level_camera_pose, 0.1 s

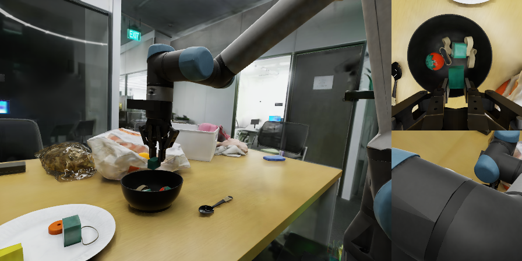R -104 146 550, 0 100 -1, -88 1 47, 22. Camera 276, 1 12 99, 100 -7 0
R474537387500600499412501547022

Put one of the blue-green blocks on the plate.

R474533387500600500412500547000
